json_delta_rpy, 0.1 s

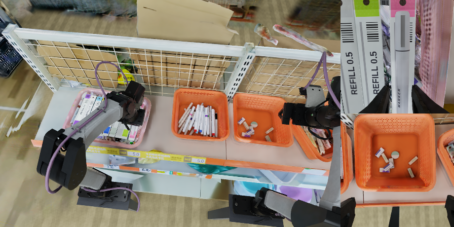R 271 -354 303, 46 1 -89, -1 -100 -2, 90. L 286 224 112, 23 -1 -97, -8 -100 -1, 22. Camera -85 47 909, 47 3 -88, 10 -99 2

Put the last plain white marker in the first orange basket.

{"left": {"position": {"x": 0.3, "y": -0.2, "z": -1.3}, "rotation": {"roll": -0.1, "pitch": -0.2, "yaw": 0.0}, "grip": 0.24}}
